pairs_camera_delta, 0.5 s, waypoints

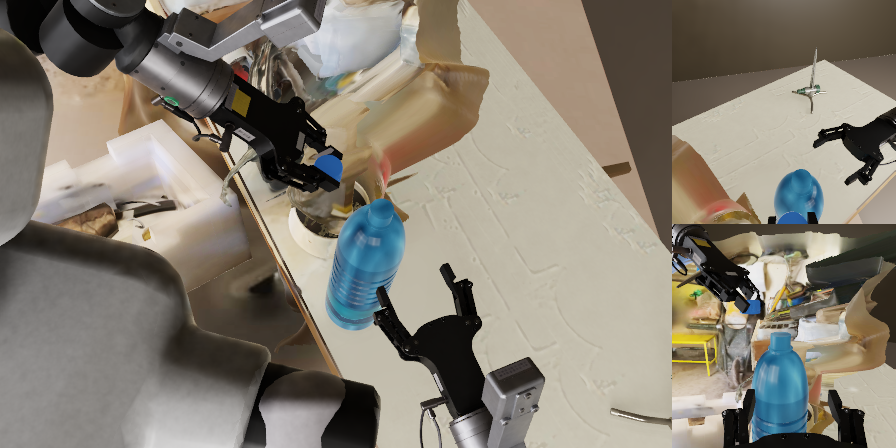R 87 69 693, -37 -85 36, 92 -29 27, 70. L -9 -59 662, 71 44 55, -14 85 -50, 30. Camera 851, 10 -49 -87

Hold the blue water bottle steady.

R: position x=-27 y=-33 z=+15 rotation rx=+0.0 ry=-0.3 rz=-0.2 grip=+1 | L: position x=+31 y=+15 z=-2 rotation rx=+2.0 ry=-9.1 rz=-18.1 grip=-30
